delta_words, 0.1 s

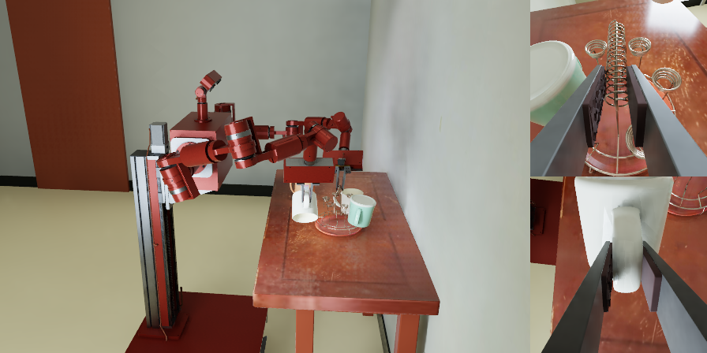R 142 644 1546, 0 91 41, 100 0 0, 18. L 294 695 1782, -18 56 -81, -96 9 27, 15. Base. Head 0 42. Camera 854, 0 34 94, 100 0 0

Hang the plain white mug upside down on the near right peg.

R right 22 up 3 away 17 tipaway 14 cw 1 close 18 L right 0 tipaway 0 close 15 B500500500
